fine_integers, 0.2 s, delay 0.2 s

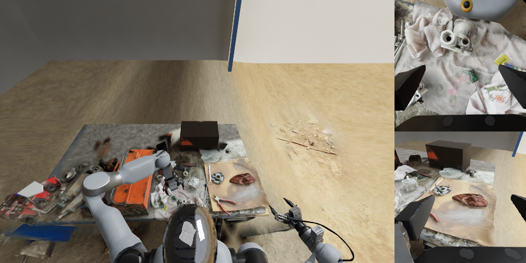R 307 -450 294, 89 37 -26, 39 -92 3, 98. L 420 124 153, -28 -23 -93, -39 92 -11, 98. Camera -95 -19 1244, 71 1 -71, 1 -100 0
30657,-44977,29396,-22745,-4873,-17597,9840,41975,12429,15335,5301,-27570,2562,9840

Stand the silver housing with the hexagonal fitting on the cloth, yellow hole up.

30657,-44977,29396,-22745,-4873,-17597,9840,41771,9682,13181,1667,-28210,537,9840
